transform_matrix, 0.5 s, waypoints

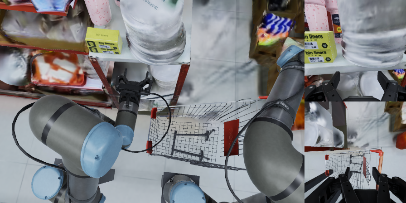R 499 -638 -2, 12 20 -97, 0 -98 -20, 59. L 476 -4 17, 97 -3 -24, -3 -100 0, 88. Camera 88 -114 893, 28 3 -96, 12 -99 0
right matrix: 0.993 0.000 0.116 0.499 -0.023 -0.980 0.195 -0.638 0.114 -0.197 -0.974 -0.002; gripper: 0.059
left matrix: 0.243 -0.034 0.969 0.476 -0.008 -0.999 -0.033 -0.004 0.970 0.001 -0.243 0.017; gripper: 0.088

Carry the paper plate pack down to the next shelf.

right matrix: 0.993 0.001 0.119 0.522 -0.028 -0.970 0.243 -0.621 0.116 -0.244 -0.963 0.018
left matrix: 0.215 -0.022 0.976 0.478 -0.008 -1.000 -0.021 -0.012 0.977 -0.003 -0.215 0.011
